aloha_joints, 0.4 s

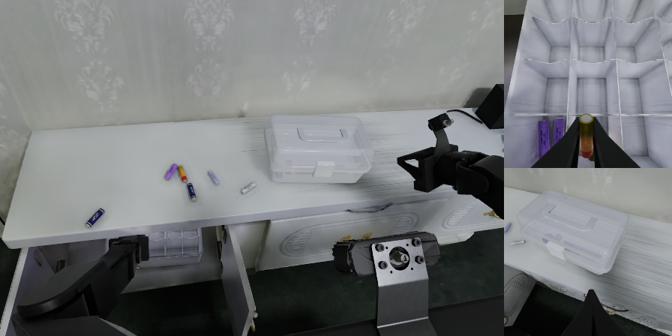R joints -86 81 93 -134 -87 -33 30, 506 -286 517, 77 27 -58, 34 -94 1, 0. L joints 40 -31 -79 46 78 13 -8, 651 313 72, 65 -2 -76, -5 -100 -1, 12. Torso joints 274. Base. Camera 81 193 1022, 64 -23 -73, -21 -97 12
[0.692, -0.537, -1.376, 0.804, 1.360, 0.225, -0.135, 0.12, -1.494, 1.421, 1.622, -2.343, -1.522, -0.582, 0.519, 0.00, 0.274, 0.000, 0.000, 0.000]

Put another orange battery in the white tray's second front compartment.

[0.688, -0.533, -1.376, 0.802, 1.368, 0.223, -0.135, 0.00, -1.494, 1.421, 1.622, -2.343, -1.522, -0.582, 0.519, 0.00, 0.274, 0.000, 0.000, 0.000]
